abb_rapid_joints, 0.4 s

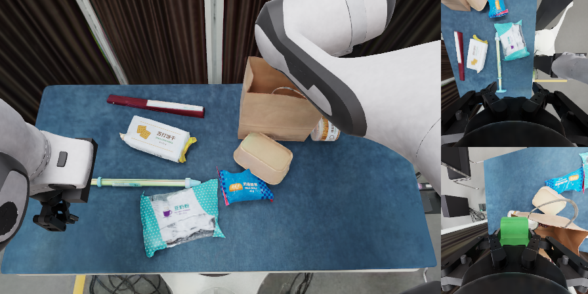R joints 6 11 0 -103 -19 109 147, 601 -249 316, -3 -31 -95, -3 95 -31, 60. L joints 0 -41 0 -154 1 112 45, 328 252 316, 0 2 -100, -100 1 0, 85. Camera 190 -12 869, 39 -1 -92, 0 -100 1
T_ROB_R: MoveAbsJ [6.2,10.9,0.1,-102.6,-18.8,108.9,147.1], vmax, fine, tool0;
T_ROB_R: g_MoveTo 59.6;
T_ROB_L: MoveAbsJ [-0.1,-41.2,-0.1,-153.7,0.9,112.5,45.3], vmax, fine, tool0;
T_ROB_L: g_MoveTo 85.0;

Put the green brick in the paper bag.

T_ROB_R: MoveAbsJ [8.2,15.6,0.4,-93.8,-19.3,103.5,153.1], vmax, fine, tool0;
T_ROB_R: g_MoveTo 49.7;
